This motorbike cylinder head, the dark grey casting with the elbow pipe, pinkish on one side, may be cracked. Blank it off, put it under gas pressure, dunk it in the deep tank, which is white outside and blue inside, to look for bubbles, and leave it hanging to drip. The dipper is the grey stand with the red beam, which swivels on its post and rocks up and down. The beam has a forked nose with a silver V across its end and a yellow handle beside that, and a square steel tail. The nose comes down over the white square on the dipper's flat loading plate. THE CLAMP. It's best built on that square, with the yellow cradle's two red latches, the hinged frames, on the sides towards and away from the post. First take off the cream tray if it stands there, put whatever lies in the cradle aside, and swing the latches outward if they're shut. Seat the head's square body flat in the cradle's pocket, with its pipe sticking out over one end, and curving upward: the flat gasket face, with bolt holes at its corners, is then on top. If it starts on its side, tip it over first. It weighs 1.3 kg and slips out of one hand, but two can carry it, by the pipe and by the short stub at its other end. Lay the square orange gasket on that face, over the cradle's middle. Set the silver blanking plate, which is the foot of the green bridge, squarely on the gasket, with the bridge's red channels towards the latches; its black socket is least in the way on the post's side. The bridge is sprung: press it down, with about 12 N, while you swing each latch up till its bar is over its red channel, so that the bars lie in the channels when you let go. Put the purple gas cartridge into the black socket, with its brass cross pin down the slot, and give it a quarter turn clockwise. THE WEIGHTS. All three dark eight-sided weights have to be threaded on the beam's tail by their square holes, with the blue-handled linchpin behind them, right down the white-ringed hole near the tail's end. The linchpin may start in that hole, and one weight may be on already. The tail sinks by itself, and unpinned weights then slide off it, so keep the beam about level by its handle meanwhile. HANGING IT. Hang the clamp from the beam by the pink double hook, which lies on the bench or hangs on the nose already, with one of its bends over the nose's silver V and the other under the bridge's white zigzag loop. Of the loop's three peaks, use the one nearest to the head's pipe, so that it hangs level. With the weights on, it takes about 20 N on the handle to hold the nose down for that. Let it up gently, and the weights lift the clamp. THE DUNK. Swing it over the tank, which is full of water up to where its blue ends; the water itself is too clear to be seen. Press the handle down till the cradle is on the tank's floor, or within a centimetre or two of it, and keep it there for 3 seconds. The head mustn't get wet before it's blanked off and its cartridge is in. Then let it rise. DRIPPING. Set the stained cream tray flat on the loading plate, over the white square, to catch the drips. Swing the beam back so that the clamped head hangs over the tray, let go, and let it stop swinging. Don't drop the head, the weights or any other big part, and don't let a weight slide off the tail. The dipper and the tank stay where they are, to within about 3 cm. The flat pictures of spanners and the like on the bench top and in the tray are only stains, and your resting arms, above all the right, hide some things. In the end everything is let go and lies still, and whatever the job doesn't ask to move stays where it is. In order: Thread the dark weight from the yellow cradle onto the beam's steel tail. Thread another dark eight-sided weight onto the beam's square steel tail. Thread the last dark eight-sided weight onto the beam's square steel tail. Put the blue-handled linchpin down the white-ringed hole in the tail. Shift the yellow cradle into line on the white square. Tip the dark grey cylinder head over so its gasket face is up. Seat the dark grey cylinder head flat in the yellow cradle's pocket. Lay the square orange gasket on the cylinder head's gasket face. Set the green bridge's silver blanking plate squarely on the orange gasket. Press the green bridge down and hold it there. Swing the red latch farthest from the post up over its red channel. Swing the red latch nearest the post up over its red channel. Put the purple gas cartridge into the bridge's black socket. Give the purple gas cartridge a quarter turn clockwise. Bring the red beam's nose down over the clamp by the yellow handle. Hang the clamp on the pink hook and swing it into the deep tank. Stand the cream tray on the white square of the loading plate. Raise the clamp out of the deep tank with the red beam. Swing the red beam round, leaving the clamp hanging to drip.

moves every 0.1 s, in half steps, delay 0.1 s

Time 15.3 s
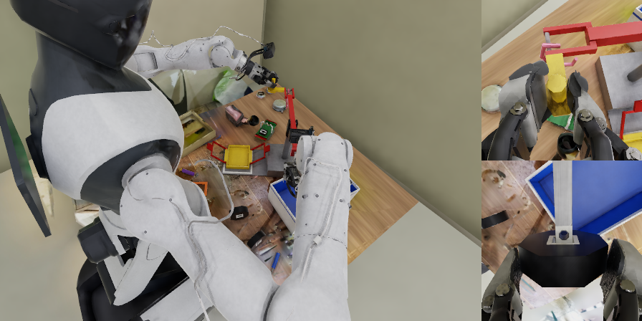C554 R540666350504594535600499493079e516602252 L534665465586547480480495402016e403636458

R500500516 L499498504
R500502516 L499498504
R500502514 L501498506
R500502514 L501498506
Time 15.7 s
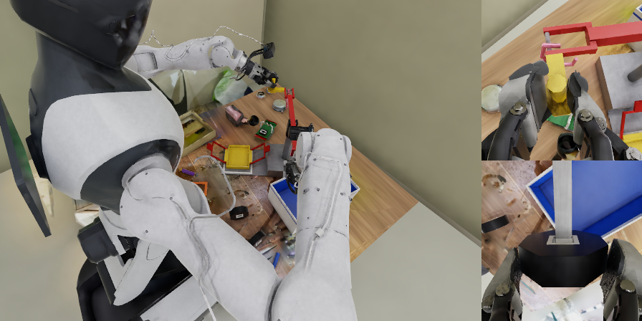C554 R541667352504593535600499493079e518601254 L534665465586547480480495402016e403636458

R500502514 L499498504
R502502514 L499498504
R502502514 L499498504
R502500512 L499498504
